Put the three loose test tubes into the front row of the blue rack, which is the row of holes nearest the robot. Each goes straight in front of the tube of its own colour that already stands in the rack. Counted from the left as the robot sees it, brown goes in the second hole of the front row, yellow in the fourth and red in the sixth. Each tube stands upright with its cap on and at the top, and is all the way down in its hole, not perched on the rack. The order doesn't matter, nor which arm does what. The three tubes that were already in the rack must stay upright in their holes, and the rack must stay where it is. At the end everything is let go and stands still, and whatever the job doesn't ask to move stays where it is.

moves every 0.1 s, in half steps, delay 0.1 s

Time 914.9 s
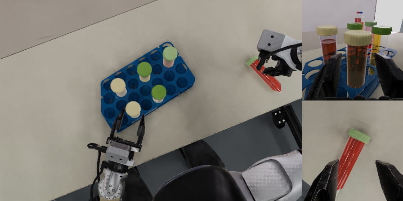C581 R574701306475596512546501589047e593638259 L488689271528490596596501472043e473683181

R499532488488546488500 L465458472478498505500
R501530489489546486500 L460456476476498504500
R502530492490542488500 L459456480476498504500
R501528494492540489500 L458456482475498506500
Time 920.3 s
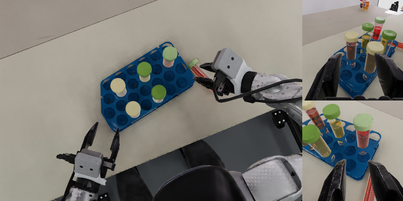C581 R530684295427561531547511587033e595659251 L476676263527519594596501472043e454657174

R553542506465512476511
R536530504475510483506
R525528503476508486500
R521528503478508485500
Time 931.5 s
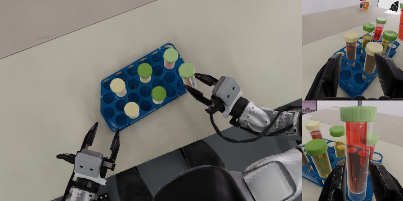C581 R522683290419521554555500583028e593645259 L476676263527519594596501472043e454657174

hold
hold
hold
hold
R496506505503502499490
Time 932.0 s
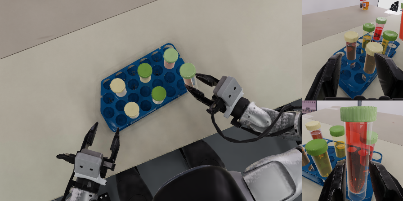C581 R522683290419521554556501583028e593645259 L476676263527519594596501472043e454657174

R492510507504502500490
R489514508506502501490
R492512507507500499490
R490512506
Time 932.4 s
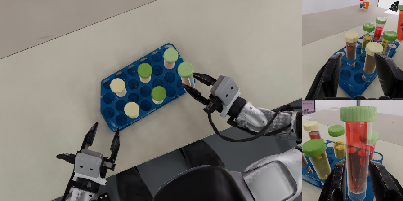C581 R520684291419519555557501582028e593648259 L476676263527519594596501472043e454657174

R492512507
R490512506
R494508504
R496504503
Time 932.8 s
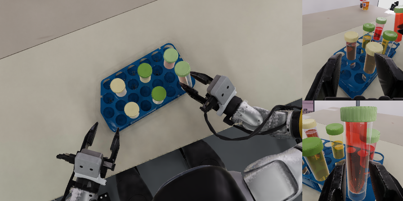C581 R519686293419519556557500582028e593651259 L476676263527519594596501472043e454657174

hold
hold
hold
R496504500504498502490
R491508500505496503490
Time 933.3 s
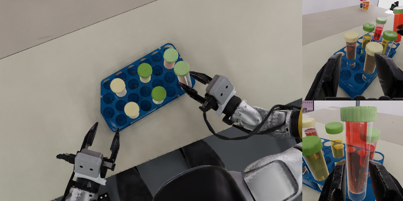C581 R519687293419519556557500582028e593653259 L476676263527519594596501472043e454657174

R491510500505496503490
R494508504
R496508503
R496508503
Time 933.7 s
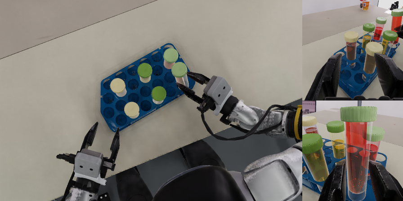C581 R517688293418516555555499583028e592656259 L476676263527519594596501472043e454657174

R497512501
R500516500502500501490
R503518499
R505516498505500504490
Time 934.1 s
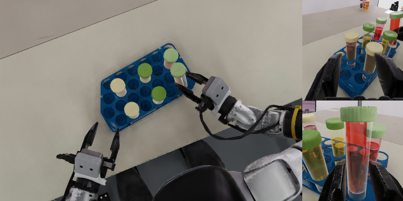C581 R517691293418516555556498583028e592658258 L476676263527519594596501472043e454657174

R504514497
R506514496505500507490
R506512496506500510490
R506512496506500510490
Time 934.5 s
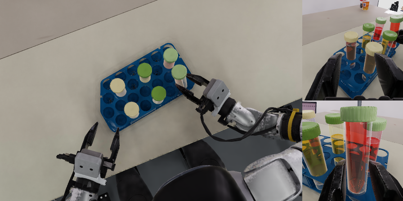C581 R518693293418511556556499583028e591662257 L476676263527519594596501472043e454657174

R506512496506498510490
R507514495508498511490
R507514495508500511490
R506514496508500511490
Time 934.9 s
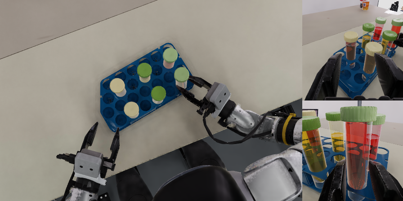C581 R518695292417503556556499583028e589668255 L476676263527519594596501472043e454657174

R505514498508500511490
R505516498508500511490
R505510498505498507490
R504504497
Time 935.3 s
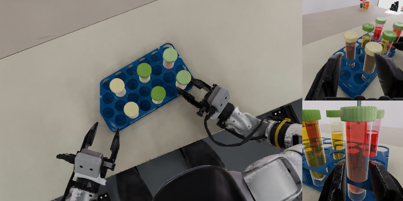C581 R519697292417495556556499583028e587672253 L476676263527519594596501472043e454657174

R503502499
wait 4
R501504498
R501506498
R501506498500500500518
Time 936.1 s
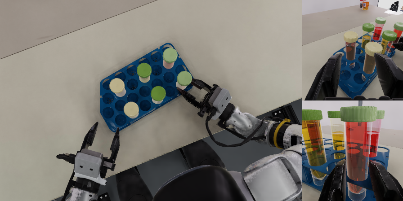C581 R519697292417494555555498584028e587673252 L476676263527519594596501472043e454657174

R500506500500502500518
R500506500499502497512
R502506501
R500506500
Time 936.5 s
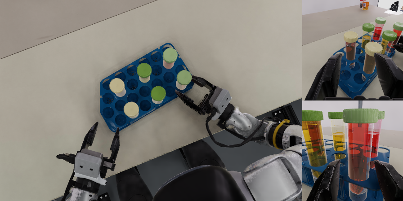C581 R519697292417493555555499584044e586674252 L476676263527519594596501472044e454657174

R500506500
R502506501
R527490491496500494500
R552474481492500489500
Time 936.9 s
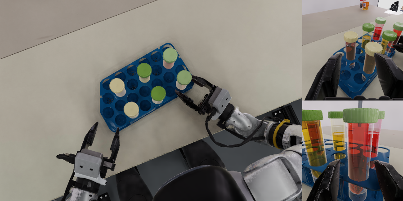C581 R520698291416496555555497583044e589669252 L476676263527519594596501472044e454657174

R570446483486500484500
R568420497484502488500
R559418511482502487500
R548426516482504491500
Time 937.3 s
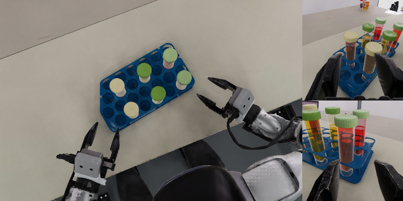C581 R535690289417516554554496584044e595652254 L476676263527519594596501472044e454657174

R525450517491504500500
R509472509497504507500
R500486504500504509500
R500490504
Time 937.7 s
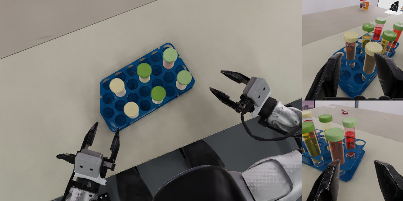C581 R538685291418520554555499584044e594640257 L476676263527519594596501472044e454657174

R499492502
R499492502
R499494502
R499496502
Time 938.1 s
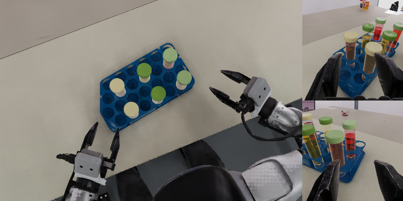C581 R538684291418519554555499583044e594640257 L476676263527519594596501472044e454657174

hold
hold
hold
hold
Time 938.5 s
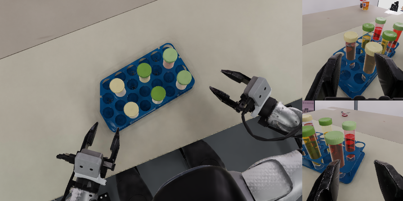C581 R538684291418518555556500583044e594640257 L476676263527519594596501472044e454657174

hold
hold
hold
hold
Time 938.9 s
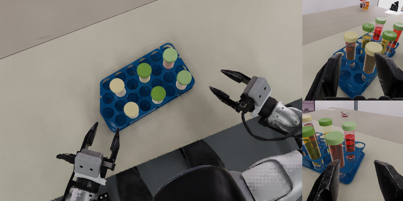C581 R538684291418518555556500583044e594640257 L476676263527519594596501472044e454657174

hold
hold
hold
hold
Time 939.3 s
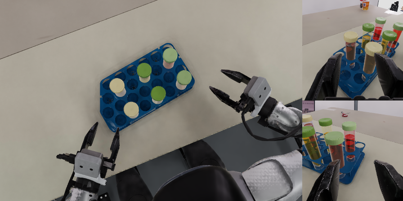C581 R538684291418518555556500583044e594640257 L476676263527519594596501472044e454657174

hold
hold
hold
hold
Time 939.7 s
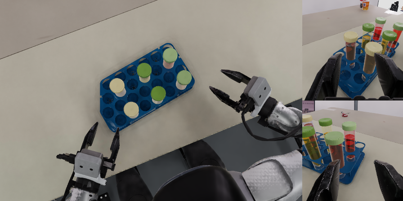C581 R538684291418518555556500583044e594640257 L476676263527519594596501472044e454657174

done
